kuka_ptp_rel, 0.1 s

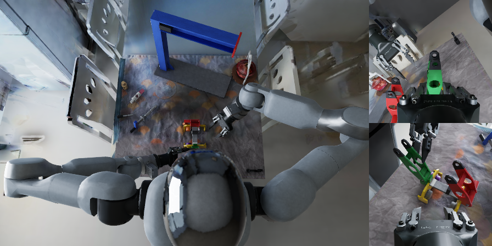R joints 18 39 -81 108 27 -11 -56, 309 -90 103, -25 44 -86, 87 50 0, 49. L joints 42 -15 64 -129 10 -2 -11, 213 8 107, 31 -86 -41, -80 -1 -60, 34. Camera -8 28 1217, 31 1 -95, 2 -100 -1

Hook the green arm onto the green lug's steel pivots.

R: GRIP(49.9)
L: PTP_REL {A1 -1.10, A2 0.20, A3 -0.74, A4 -0.01, A5 -3.16, A6 -0.69, A7 2.70}
L: GRIP(0.0)
